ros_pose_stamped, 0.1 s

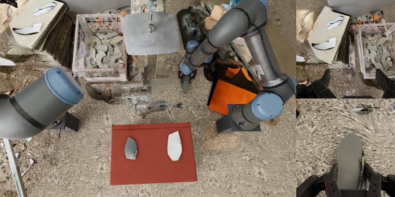R 351 -293 -553, -50 0 -87, 0 100 0, 61. L 371 615 111, 47 1 -89, 0 -100 -1, 88. Camera -257 13 656, 36 -1 -93, 1 -100 1
right_pose: {position: {x: 0.3512, y: -0.2929, z: -0.5530}, orientation: {x: 0.001, y: -0.966, z: -0.001, w: 0.259}}
right_gripper: {position: 0.0607}
left_pose: {position: {x: 0.3707, y: 0.6152, z: 0.1110}, orientation: {x: -0.971, y: 0.001, z: -0.240, w: 0.004}}
left_gripper: {position: 0.0876}

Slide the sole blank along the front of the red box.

right_pose: {position: {x: 0.3107, y: -0.2808, z: -0.5511}, orientation: {x: 0.000, y: -0.966, z: 0.006, w: 0.258}}
right_gripper: {position: 0.0206}
